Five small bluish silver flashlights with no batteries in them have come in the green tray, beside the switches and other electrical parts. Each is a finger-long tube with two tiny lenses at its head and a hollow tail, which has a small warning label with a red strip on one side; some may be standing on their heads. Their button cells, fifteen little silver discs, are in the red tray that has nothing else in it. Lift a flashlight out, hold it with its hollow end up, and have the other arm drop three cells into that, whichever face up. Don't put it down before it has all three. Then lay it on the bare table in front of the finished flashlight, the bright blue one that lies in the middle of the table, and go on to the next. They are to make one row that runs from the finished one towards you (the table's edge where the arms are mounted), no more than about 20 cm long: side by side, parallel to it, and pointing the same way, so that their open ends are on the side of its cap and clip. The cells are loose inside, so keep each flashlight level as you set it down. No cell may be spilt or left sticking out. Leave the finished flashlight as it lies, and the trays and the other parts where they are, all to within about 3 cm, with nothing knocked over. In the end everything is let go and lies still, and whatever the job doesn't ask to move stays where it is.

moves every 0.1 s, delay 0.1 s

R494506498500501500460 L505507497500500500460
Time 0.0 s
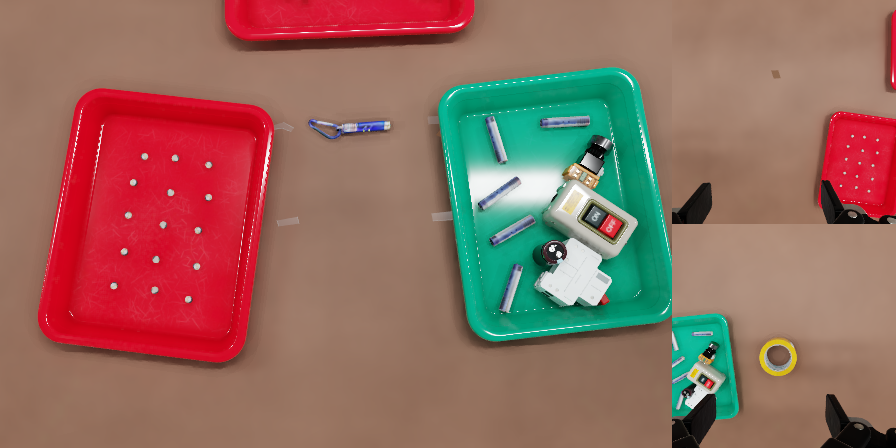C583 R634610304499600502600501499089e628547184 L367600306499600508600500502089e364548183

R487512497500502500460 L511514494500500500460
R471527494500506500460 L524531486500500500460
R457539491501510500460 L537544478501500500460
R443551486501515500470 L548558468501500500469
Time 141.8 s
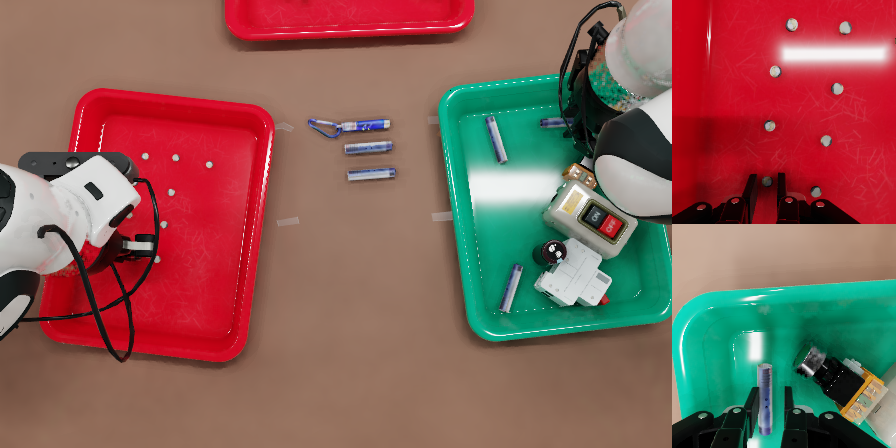C583 R571713305500600500502500400024e614571226 L425715264500600501600500500021e380559207

R497505505
R497501505
R499498503
hold
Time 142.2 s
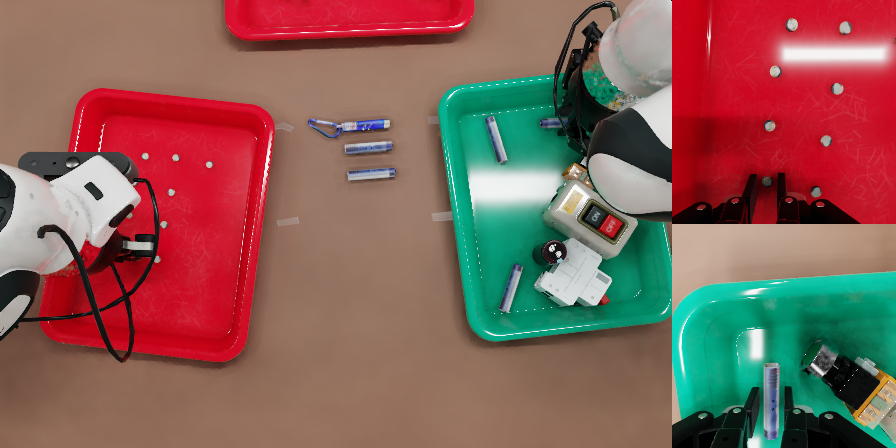C583 R570715307499600500502500400024e614572228 L425715264500600501600500500021e380559207

R501498499
R501498498
R501498498
R501498498
R501498498
R501498498
R501498498
R501498498
R501498498
R501498499
R501498499
R501498499
R501498499
R501498499
R501498499 L500499500500500500482
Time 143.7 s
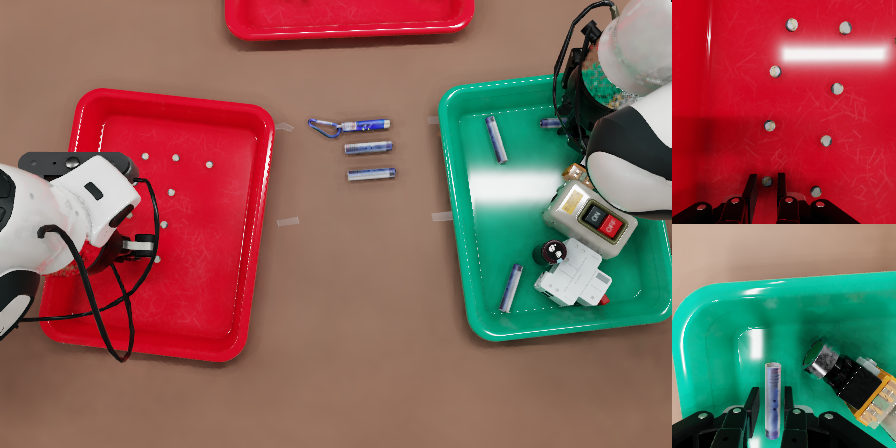C583 R570715307499600500502500400024e614573228 L425715264500600501600500500021e380559207

R501497499 L500499500500500500482
R500498499 L500499500500500500484
L500499500500500500495
L500499500500500500495
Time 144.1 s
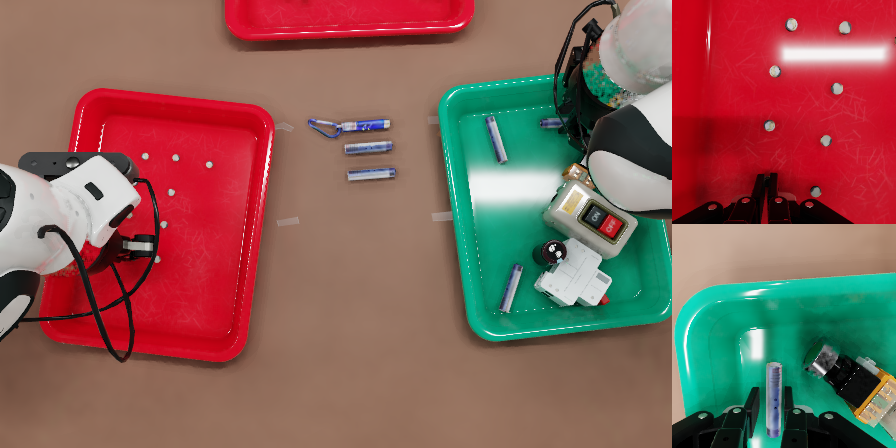C583 R570715307499600500502500400024e614572227 L425715264500600501600500500008e380559207

R500501498 L500499500500500500495
R500501498
R500501498
R500501498
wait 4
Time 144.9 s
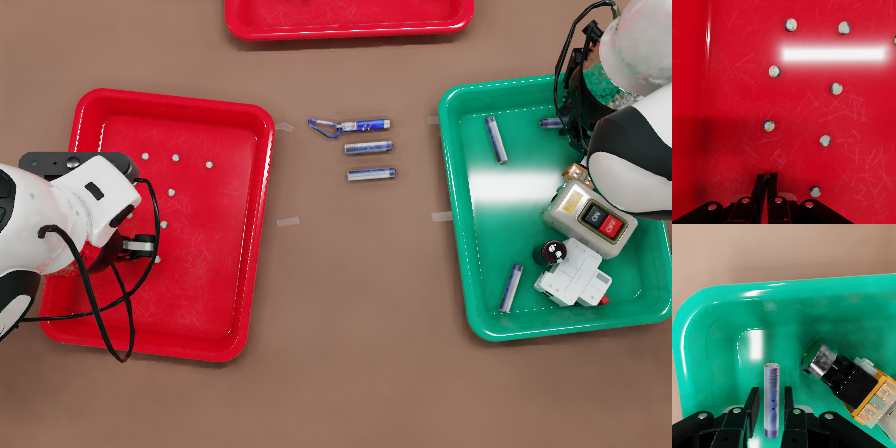C583 R570715307499600500503500400024e614572227 L425715264500600501600500500008e380559207

hold
R499499500500499500476
R499499500500499500476
R499499500500499500477
R500499500500499500488
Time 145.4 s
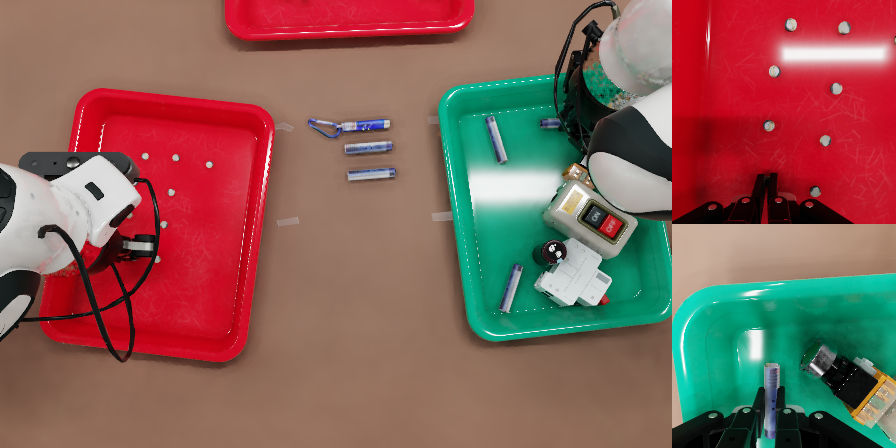C583 R570715307499600500503500400013e614572227 L425715264500600501600500500008e380559207

R500499500500499500488
R500499500500500500488
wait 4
R501491500
R500481500
R500462499500499499490
R499445498500498498490
R490432487500490491490
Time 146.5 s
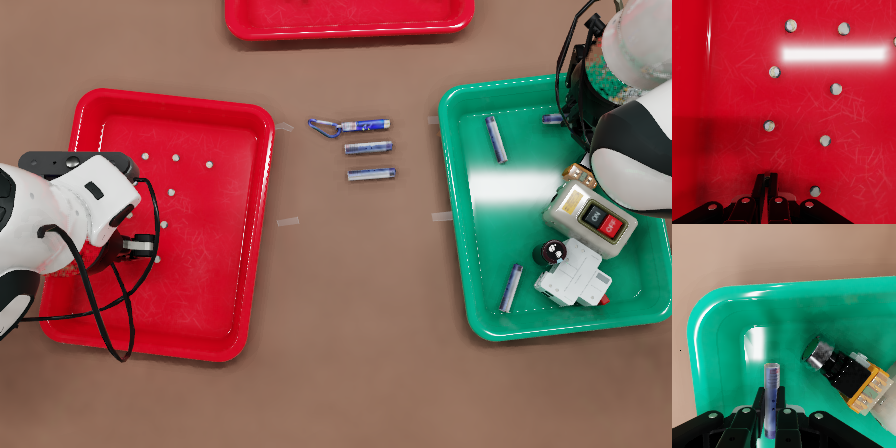C583 R570709307500600501503501400013e614569224 L425715264500600501600500500008e380559207

R480426478501482483490
R462440462505473474490
R446456451508468469490
R436477446512467467490
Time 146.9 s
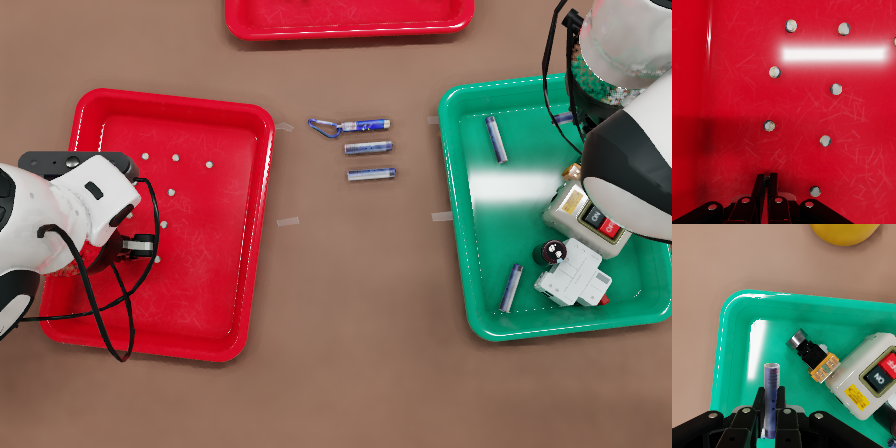C583 R565689300519598505523500403013e610561213 L425715264500600501600500500008e380559207

R436491445515466467490
R441498450518466469490 L500492499
R444499454520466471490 L500484499
R444500457523466473490 L508464497
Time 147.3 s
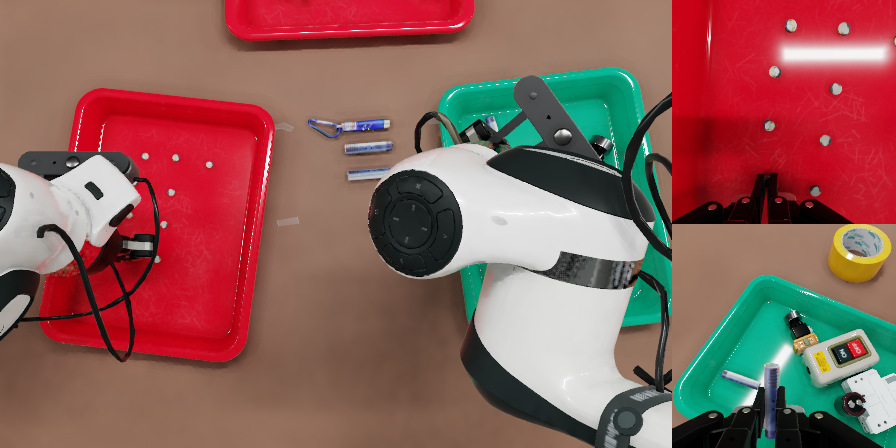C583 R546682282545583533558501418013e598559203 L425714264500600501600500500008e380559206

R442502458525466475490 L515448494
R439503456528465478490 L534438487
R437505454529465480490 L550435481
R434506451532466483490 L564439476
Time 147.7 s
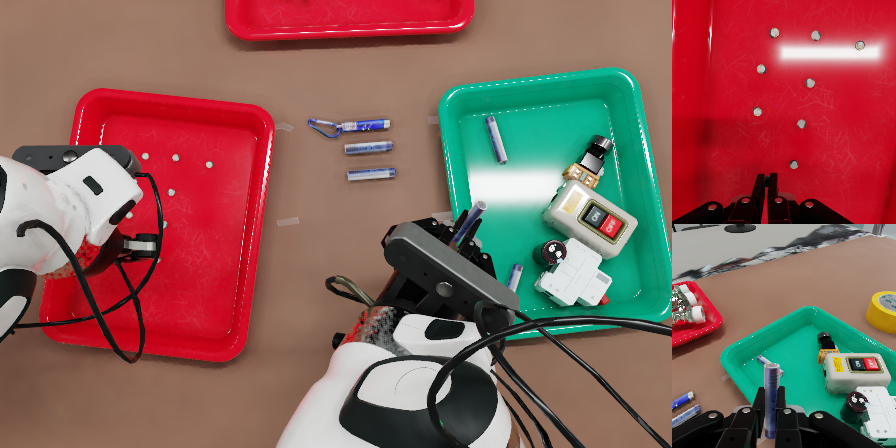C583 R529678268544555571584502447013e587562196 L430701262500600500600500500008e379554197

R430507449533466486490 L573444474
R427516453531468490490 L577449474
R426526459529471493490e437556478 L579451475
R439534474523478496490e444557484 L578455477
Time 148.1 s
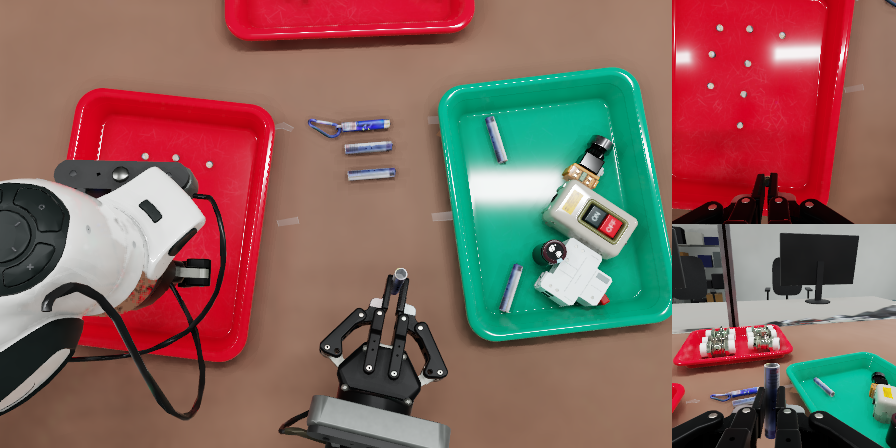C583 R509676251517521596598502482013e573569188 L450683254499600501600501498008e380550186

R449538489517485497490 L577458478499497499493
R462535500511492498490 L568478484499497499493
R471530506506497499490 L560498489498498499493
R479523507503500500490 L545518497
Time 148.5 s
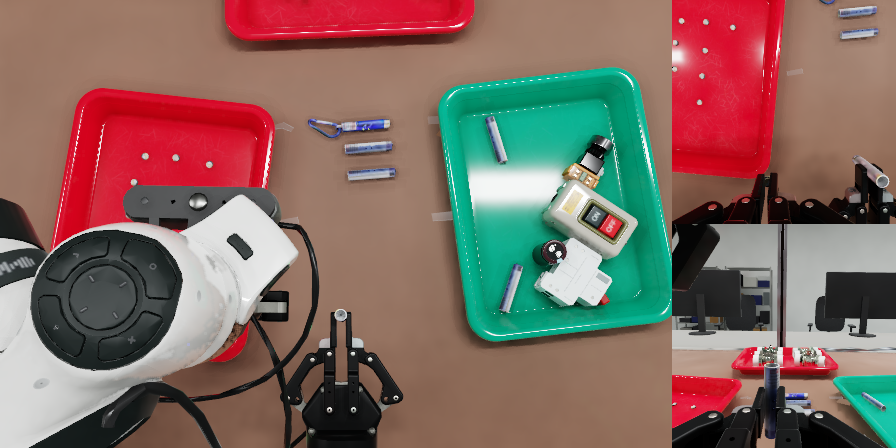C583 R496683245499503600600501501013e562581184 L470670246500600502600500498008e383550183

R484519505 L534532504
R488516502 L525533508
R490515501 L522530510
R492514500 L519522510
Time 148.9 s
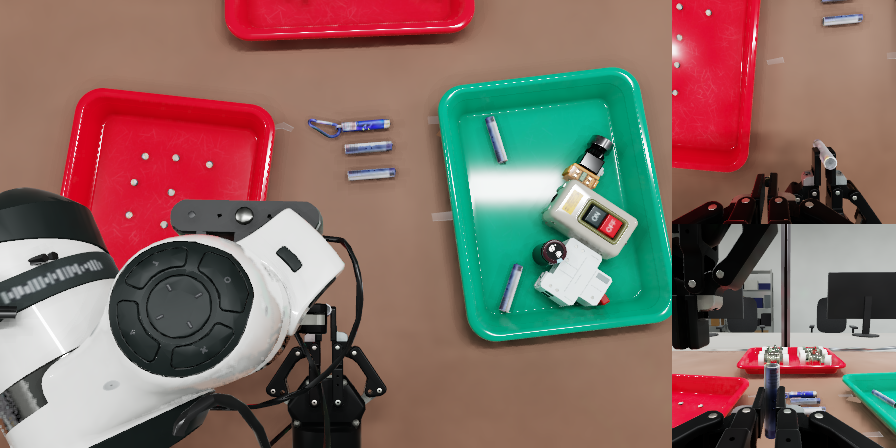C583 R492686246499502600600502501013e559585184 L477675243500600499600500498008e387553189

R494514501 L517517510
R495514501 L515512509
R495514501e492516505 L514511509503498500493
R496513501e493515505 L513510509503498500493
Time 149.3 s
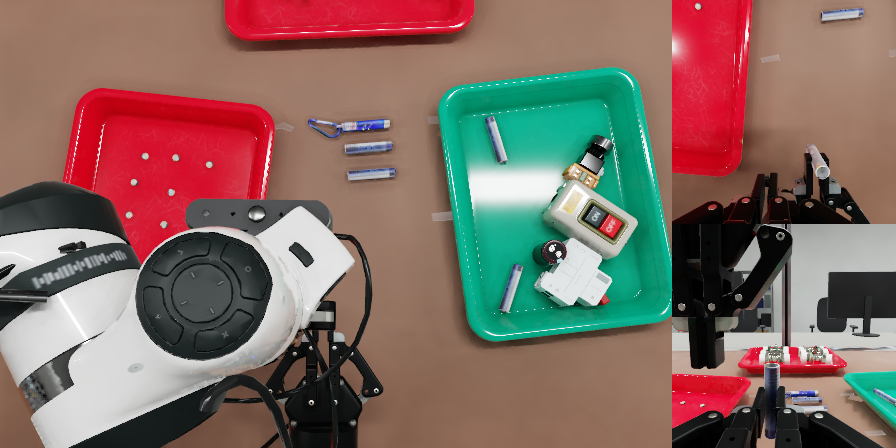C583 R491686246499502600600502501013e558586184 L479678244500600498600500499008e388554192

R497510501 L513509509
R498506500 L512509509
L512509510
R499497499 L511509508
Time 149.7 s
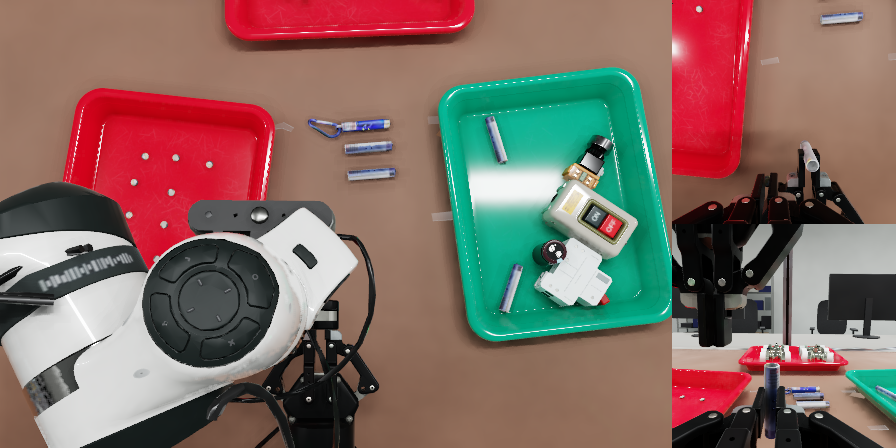C583 R490690246499500600600501501013e556590185 L480678244499600500600501500008e389555192

R501496499 L508508505
R502497501 L505504502
R503498502
R503498502 L499497500
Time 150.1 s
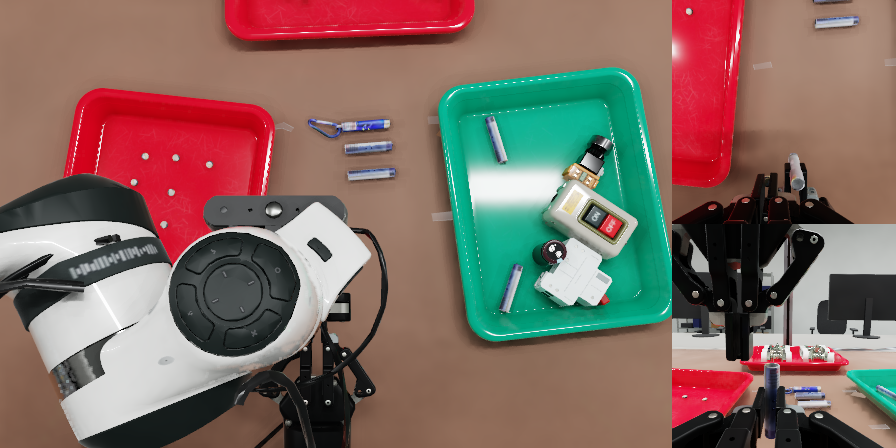C583 R490690246500500600600501500013e556590185 L482681246500600500600500500008e391557195

R503498502 L498496500
R502497500 L497496499
R501497499 L496497499
R501497498 L496497499
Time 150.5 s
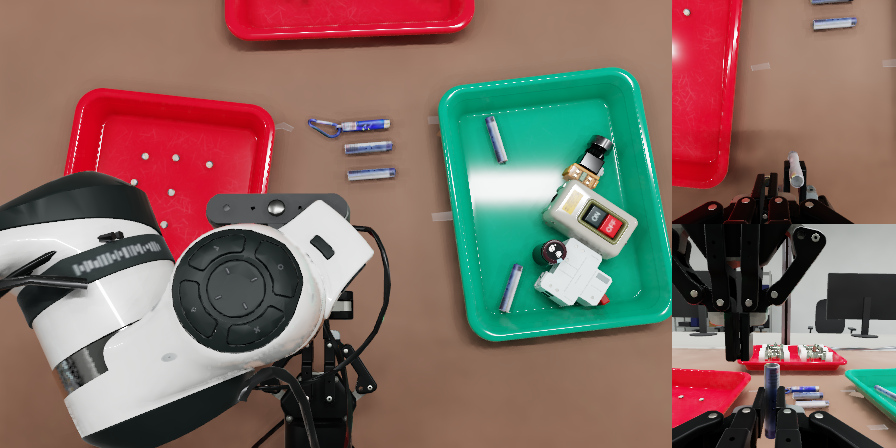C583 R490690247500501600600501500013e556590186 L483681246500600500600500500008e391557195

R501498499 L496497499
R502499499 L496497499
L496497498
L496498498
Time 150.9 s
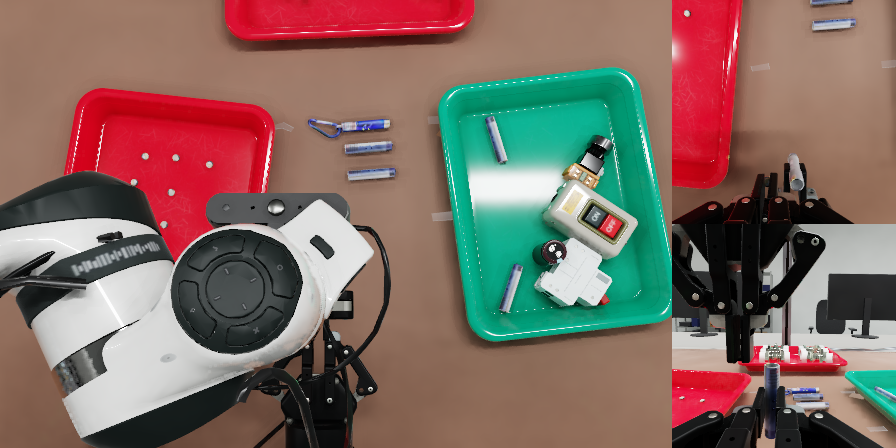C583 R490689246500501600600501500013e556589186 L483681246500600501600500500008e391557195

L496500498
L496501497
R499501500 L496502497
R499501500 L497501498
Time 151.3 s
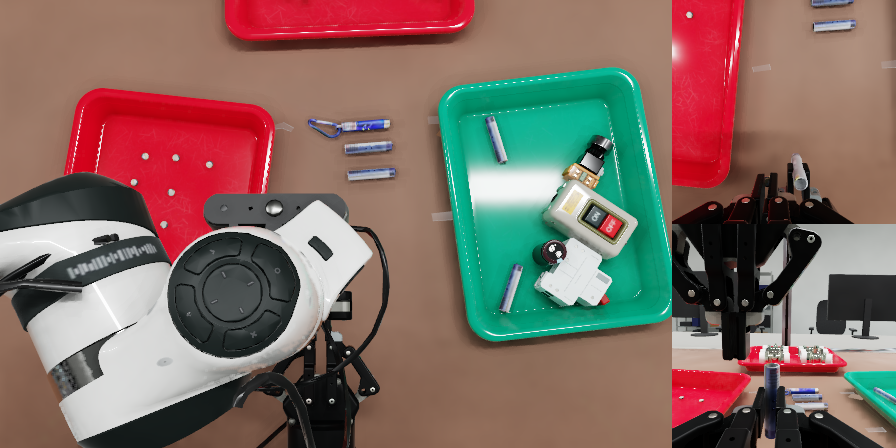C583 R491689246500501600600501500013e557589186 L482680246500600501600500500008e391556195

R499501501
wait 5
L507499499
L514497498
L519497497
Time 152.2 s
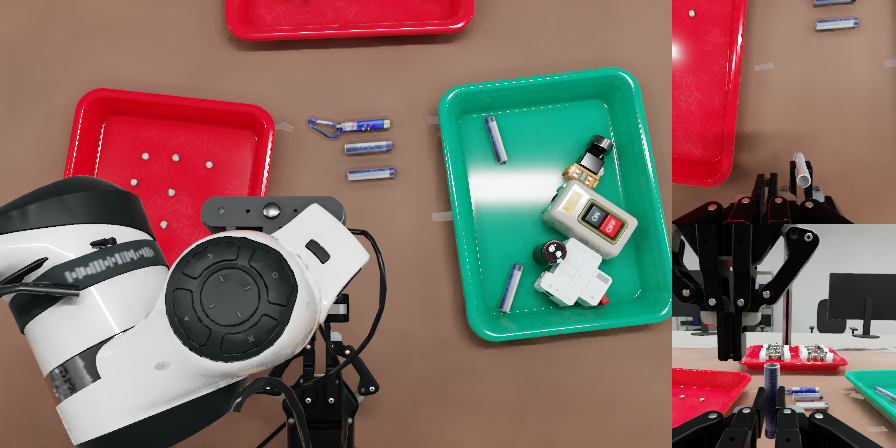C583 R490689246499501600600501501013e557589186 L482680246499600501600501500008e391556194

L523498497
L523500498
L522503500
L519505502
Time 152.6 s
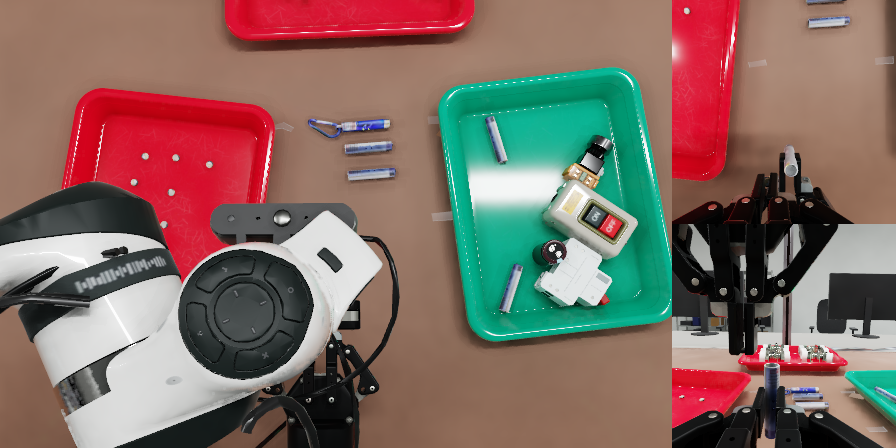C583 R490689246499501600600501501013e557589186 L485678244500600502600500501008e391556194

L517507503
L515508504
L514508504
L513507504
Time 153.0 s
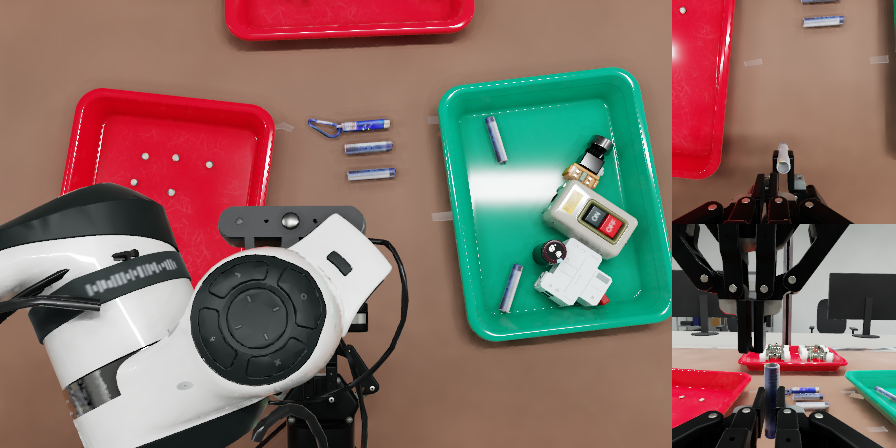C583 R490689246499501600600501501013e557589186 L486678244500600502600500501008e392557194

L512507504
L512506504
L511506503
L509505503
